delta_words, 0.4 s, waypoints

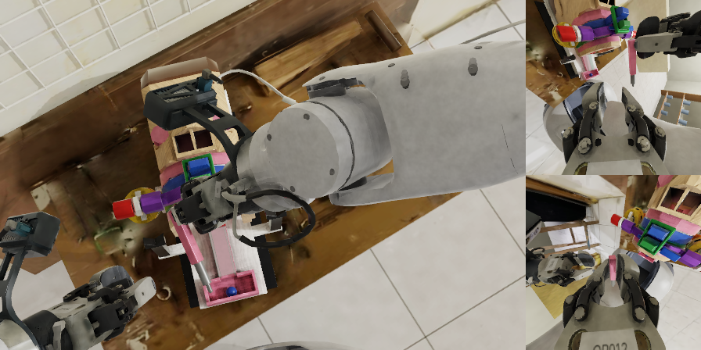R -87 745 155, -61 79 -9, 67 58 46, 11. L -134 763 79, 61 62 49, 72 -69 -3, 27. Camera 1114, 0 97 26, 100 0 0

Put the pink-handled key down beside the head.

R left 15 down 7 near 8 tipnear 1 cw 1 tipleft 2 close 11 L right 4 up 9 away 4 tipnear 3 ccw 1 tipright 2 close 1
